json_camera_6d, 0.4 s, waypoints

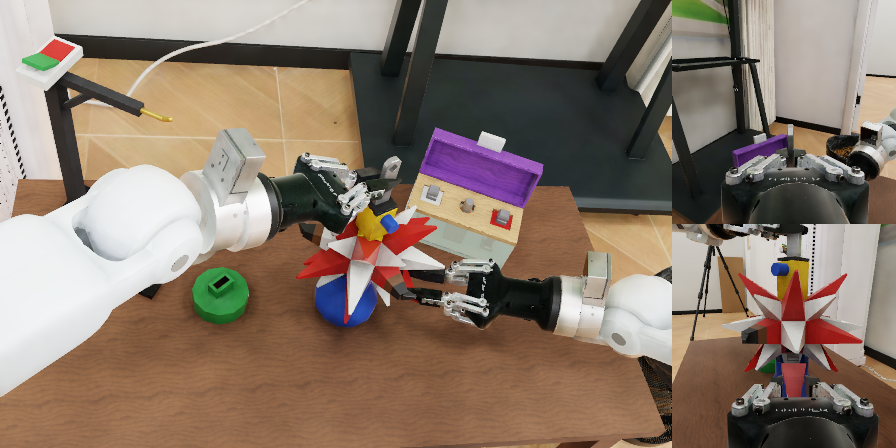R 91 74 931, -98 -14 17, 22 -76 62, 25. L 63 -50 800, 77 -18 61, 54 71 -46, 7. Camera 1130, 16 -60 -79
{"right": {"position": [0.091, 0.074, 0.931], "rotation": [-0.040, -0.638, -0.769, 0.218, -0.757, 0.617], "gripper": 0.025}, "left": {"position": [0.063, -0.050, 0.800], "rotation": [0.351, -0.681, -0.642, 0.537, 0.708, -0.458], "gripper": 0.007}}

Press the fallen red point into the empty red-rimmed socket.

{"right": {"position": [0.082, 0.069, 0.925], "rotation": [-0.050, -0.641, -0.766, 0.217, -0.755, 0.618], "gripper": 0.020}, "left": {"position": [0.063, -0.051, 0.800], "rotation": [0.351, -0.681, -0.642, 0.537, 0.708, -0.458], "gripper": 0.000}}
